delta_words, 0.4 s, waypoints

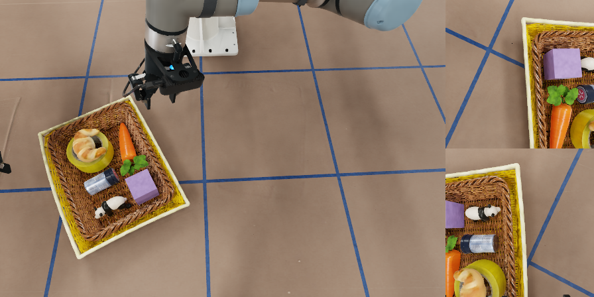R -466 581 203, 22 97 12, -86 25 -46, 59. L -135 575 393, -21 97 -11, -85 -24 -46, 60. Camera 803, 2 90 43, 100 -3 0

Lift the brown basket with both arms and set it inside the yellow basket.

R left 1 up 2 near 1 open 1 L right 4 up 2 tipaway 0 open 1
